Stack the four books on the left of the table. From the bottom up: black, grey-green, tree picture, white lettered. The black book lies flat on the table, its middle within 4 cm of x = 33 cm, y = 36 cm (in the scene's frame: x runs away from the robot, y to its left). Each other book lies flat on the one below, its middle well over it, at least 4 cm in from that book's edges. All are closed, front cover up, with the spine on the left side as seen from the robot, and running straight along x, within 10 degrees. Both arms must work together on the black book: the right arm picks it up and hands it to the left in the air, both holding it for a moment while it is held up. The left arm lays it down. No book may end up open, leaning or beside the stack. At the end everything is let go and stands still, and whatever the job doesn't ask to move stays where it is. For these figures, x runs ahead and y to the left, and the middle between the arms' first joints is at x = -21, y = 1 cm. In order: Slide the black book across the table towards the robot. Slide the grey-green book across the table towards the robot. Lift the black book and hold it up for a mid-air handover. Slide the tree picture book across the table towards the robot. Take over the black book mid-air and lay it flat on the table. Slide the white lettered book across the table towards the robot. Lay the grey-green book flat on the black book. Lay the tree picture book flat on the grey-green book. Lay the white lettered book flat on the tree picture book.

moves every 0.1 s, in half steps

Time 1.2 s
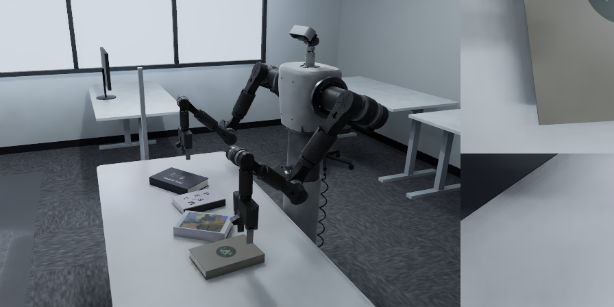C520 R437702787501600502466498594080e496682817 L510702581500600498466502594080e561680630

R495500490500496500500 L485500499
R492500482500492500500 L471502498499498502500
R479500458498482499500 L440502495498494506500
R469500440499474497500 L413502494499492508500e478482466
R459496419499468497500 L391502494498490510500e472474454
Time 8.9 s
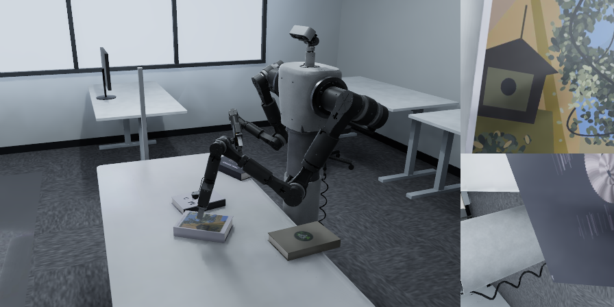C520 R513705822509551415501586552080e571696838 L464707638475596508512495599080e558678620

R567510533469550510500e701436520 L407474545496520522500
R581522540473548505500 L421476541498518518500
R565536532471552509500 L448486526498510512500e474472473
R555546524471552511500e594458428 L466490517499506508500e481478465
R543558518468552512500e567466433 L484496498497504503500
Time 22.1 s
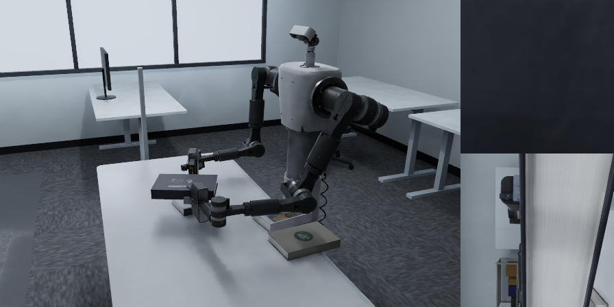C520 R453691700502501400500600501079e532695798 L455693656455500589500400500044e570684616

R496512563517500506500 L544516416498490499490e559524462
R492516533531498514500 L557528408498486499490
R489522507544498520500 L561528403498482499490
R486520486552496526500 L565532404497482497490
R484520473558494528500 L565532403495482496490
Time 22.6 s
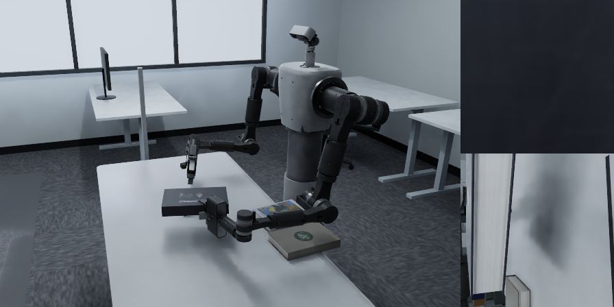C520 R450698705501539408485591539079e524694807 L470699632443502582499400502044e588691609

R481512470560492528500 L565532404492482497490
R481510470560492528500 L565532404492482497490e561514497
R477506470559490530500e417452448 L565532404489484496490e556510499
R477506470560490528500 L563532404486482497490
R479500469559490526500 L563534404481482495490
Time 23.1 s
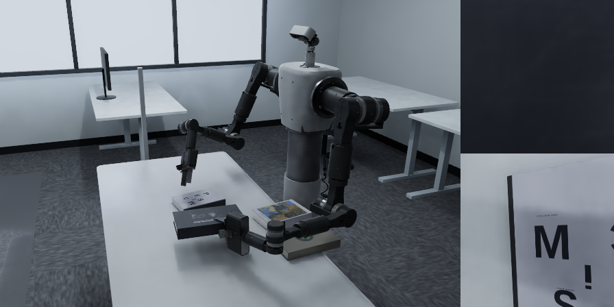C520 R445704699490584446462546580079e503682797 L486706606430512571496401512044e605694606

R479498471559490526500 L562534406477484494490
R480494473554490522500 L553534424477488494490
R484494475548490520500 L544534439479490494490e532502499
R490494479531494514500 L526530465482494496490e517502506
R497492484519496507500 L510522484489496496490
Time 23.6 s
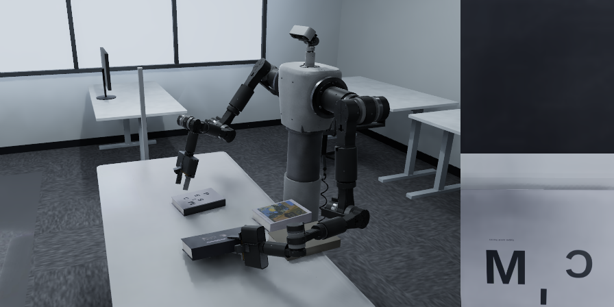C520 R441705695476596484452503588079e491667780 L497715590425528560488405530044e615694604

R498496493509498503500 L505516498494498498490
R501498496 L502510501
L499504502
L500502500
hold
hold
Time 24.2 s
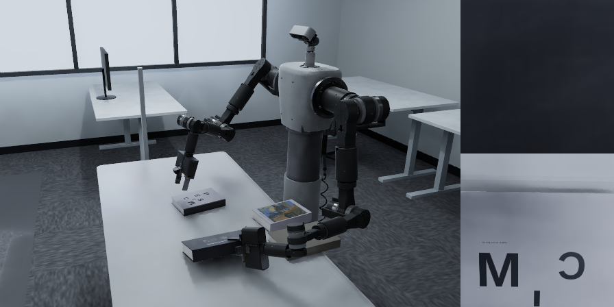C520 R440705694475596487451500587079e490665778 L497717590425529559489406532044e616694604

R493508495 L500504500497502497514
R488518493 L500506500495502496500
R475536487 L501510498489504496508
R465552479 L503518497482504491500
R463562478 L507518494479506488510
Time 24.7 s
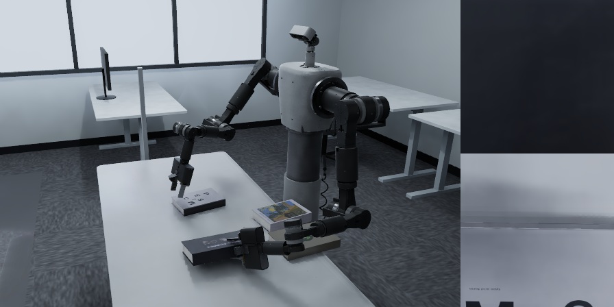C520 R434714691475596486451500587079e491664776 L497719589428539558484410541061e616694602

R464570481 L508516490477508487511
R479564488 L511510481481508489510
R494556493 L515504478484508490507
R508540501 L514500469489504494500
R518528509 L514498467e495492483
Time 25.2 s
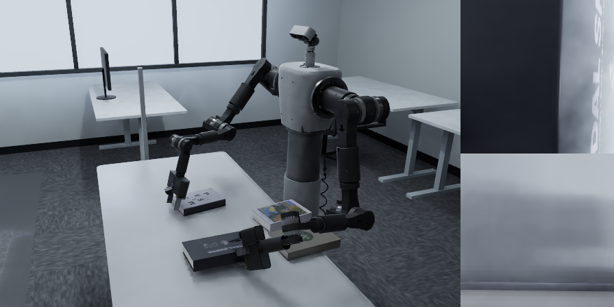C520 R431728689476596487451500587079e492663773 L501721584435552555480418554075e616691595

R531516514501496496500e500516523 L516494461501502498500e494492483
R543508516502492494500e499516527 L516486457504502499500
R549504522505490493500 L515482454506500502505
R561504526507488492500 L516482457506500500505
R565502532507488492500 L512486468504500499500
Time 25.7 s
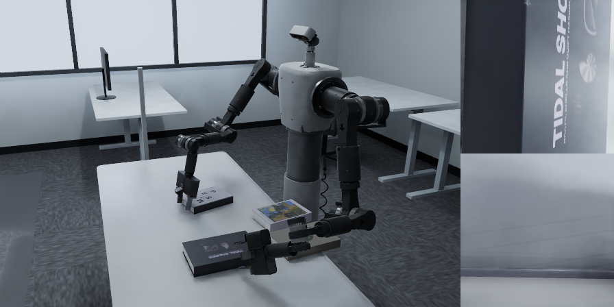C520 R444729694483598489444500583079e493668779 L505717574435548559482415550080e615689589

R568502535505490491500 L506490477504500501500
R567504539505492491500 L503496491
R567504544508494490500 L501500496
R564504547508496490500
R562504546507498492500
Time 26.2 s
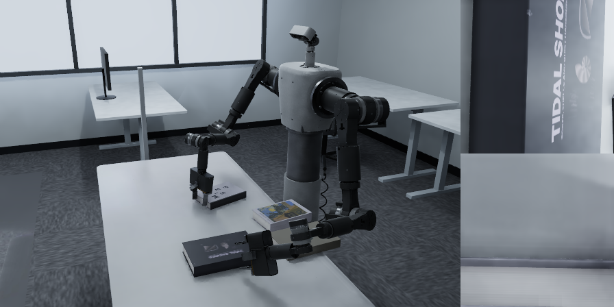C520 R462729705492600494439500579079e497675788 L505716572435547560483414548080e615688588

R561504550507502492500
R560502552506504489500
R559504554506506489500
R557504553507508492500
R557504555508510490500e537530528
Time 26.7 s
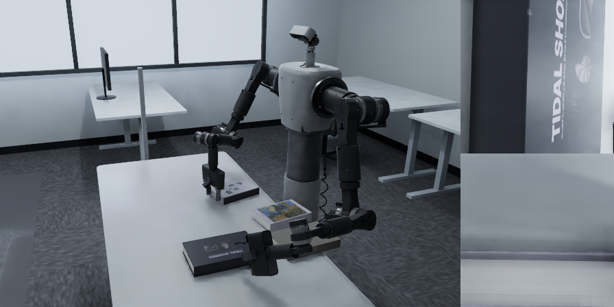C520 R478729718501600501444500583079e503682796 L505716572435547560483414548080e615688588

R559502555506512489500e539530527
R562504552504516489500
R559504554506516489500
R556504550506514489500
R556504546503514491500
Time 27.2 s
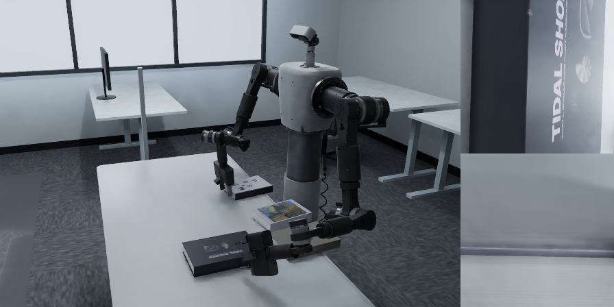C520 R494729732511599505456500590079e512688803 L505716572435547560483414548080e615688588

R546502538503512492500
R538502531505510493500
R525502520504506495500
R516502510501504498500
R507500505
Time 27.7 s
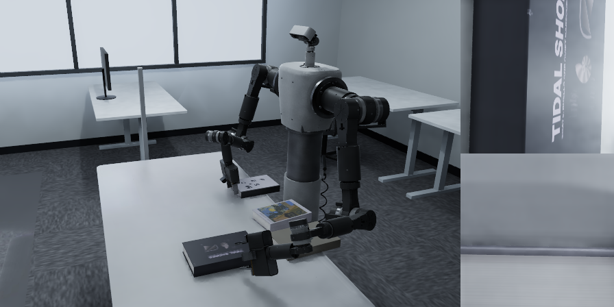C520 R501730738515599506462500593079e517691807 L505716572435547560483414548080e615688588

Re491498507
Re489496507
hold
hold
hold
R496498499 L512500502
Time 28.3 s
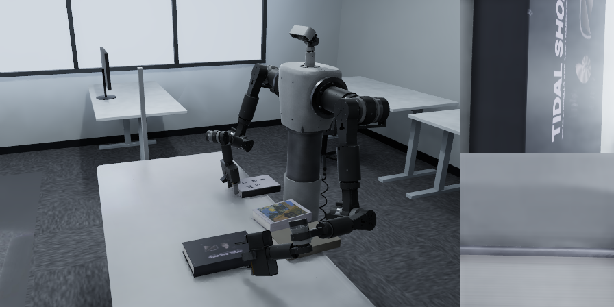C520 R501729738516599506463500593079e516690808 L506716572435547560483414548080e616688589

R491496497 L524498504502498501500
R482484496496500499500 L551496512505496504500
R477470494494500498500 L575494521509494505500
R472466507483498494500 L599496526511492504500
R472466519473498488500e481498557 L613496529511492506500
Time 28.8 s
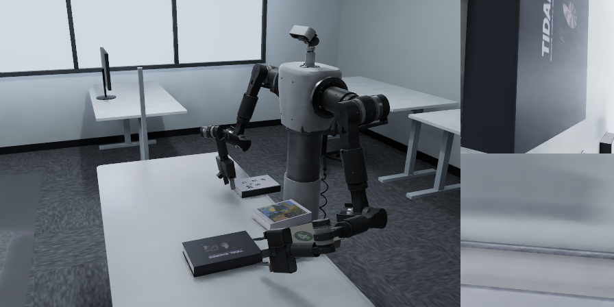C520 R496723738521598496462512592079e514690812 L524713577430540559485410542080e630691598

R475480544459502483500e505508604 L617496530512492507500e574514584
R480492561449502481500 L619496531513492505500e564510587
R492498574447506481500 L614494533512490507500
R502498577444508479500 L615498534512490507500
R518500579442512483500 L615500534515492505500
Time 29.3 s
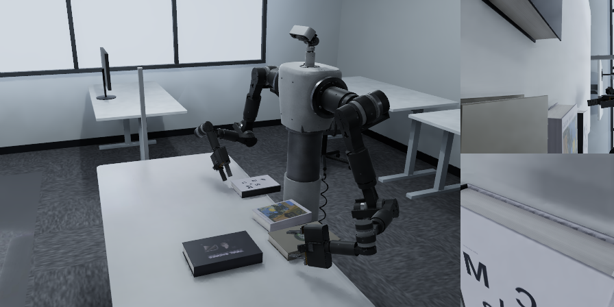C520 R494718751536577447470564571079e528692842 L554711585423527558489405530080e650692618

R533500580443516486500 L617502534515492505500e551490576
R554498579447522489500 L617508534515492505500e541488579
R564498576450526490500 L611510534515490505500
R578498573455530494500 L608520537515490505500
R583496569459536496500 L610532538517492506500
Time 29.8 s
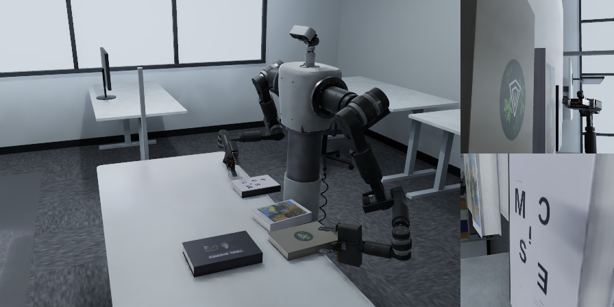C520 R508714769522538410484592535079e572688859 L584713595418514556495402517080e662688635

R592500563465540496500 L603546540519492507500
R596502558472542496500 L596556541519492505500e515490535
R598514546474546495500 L577554539518492504500e504494523
R596528539479548494500 L558550534513494505500
R595540526479548492500 L540536525510496502500
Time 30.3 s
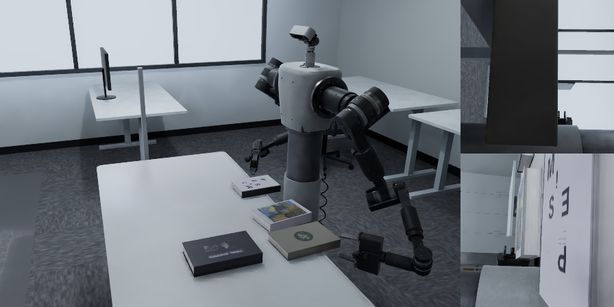C520 R531717782483512402492599514079e617671844 L605726605415502552500400503080e666685641

R593550515480546491500e589446368 L524524515508498501500
R580552504480540491500e554464381 L512512509
R563550495482538491500
R545534493488526493500
R528522493493514495500
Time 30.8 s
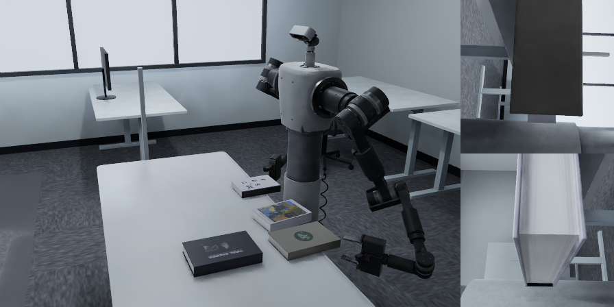C520 R548728783454501411500600501079e630662822 L607729606414499552500400499080e667685641

R512510496496506499500
R503502499
hold
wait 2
L495500502
L489498507
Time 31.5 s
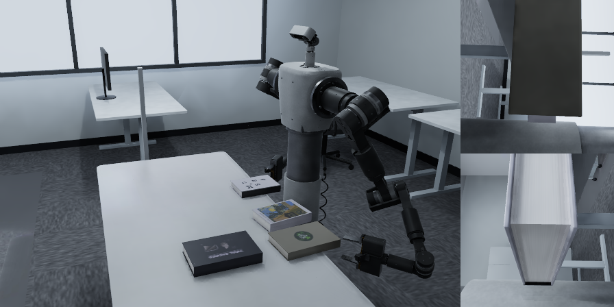C520 R549729783453500412501600500079e630662821 L607729607415500552500400500080e666685642

L476498514
L465498521
L456498528
L448498532
L453496530500498500477
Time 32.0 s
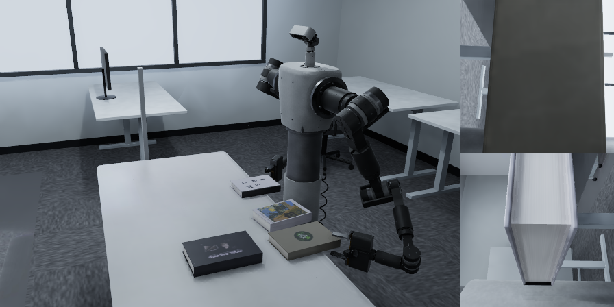C520 R549729783453500412501600500079e630662821 L597728613415500552500400500073e662686649

L459496525500498500477
L472498519499500502492
L483498513
L492498505500500500460
L497500501500500500460
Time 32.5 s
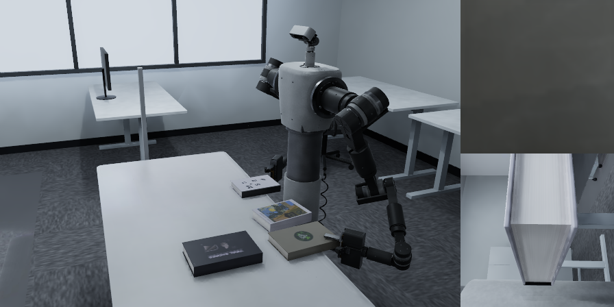C520 R549729783453500412501600500079e630662821 L591728617415500552500400500039e659687653

L500500500500500500460
L500500500500500500465
L500500500500500500465
L500500500500500500465
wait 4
L500490500
L500480500
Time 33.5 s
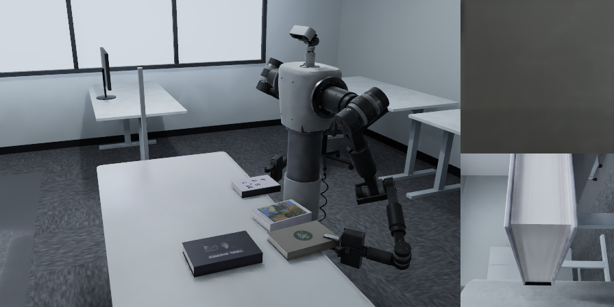C520 R549729783453500412501600500079e630662821 L591727616414500552500400500036e659687654

L496462499
L494444498
L475440493
L455440488
L427450480497502501490
